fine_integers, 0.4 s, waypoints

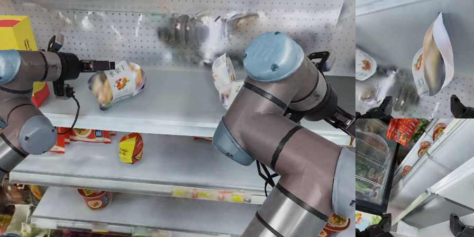R 343 -408 492, 56 -53 -64, 69 73 0, 88. L 482 231 454, 88 -30 -36, 21 94 -27, 87. Camera -250 -248 877, 76 25 -59, 31 -95 0
34258,-40797,49236,8490,21400,-3963,8757,48198,23106,45407,317,19651,-4132,8716

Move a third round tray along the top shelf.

34284,-40803,49239,8494,21399,-3963,8760,47926,24447,40277,-754,20194,-4229,8716
